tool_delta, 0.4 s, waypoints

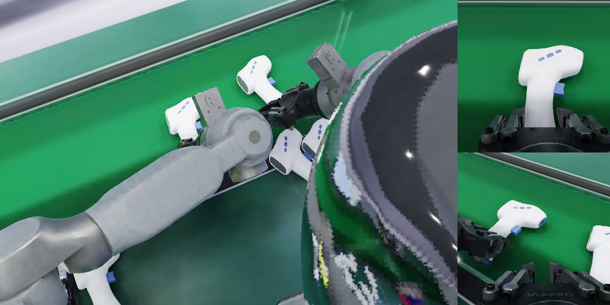R 58 884 651, -58 73 36, 55 3 83, 19. L -69 960 638, -28 80 53, 89 1 46, 41. Camera 971, 0 84 54, 100 0 0

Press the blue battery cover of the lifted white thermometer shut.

R494444496508511495481 L509496485499500502459
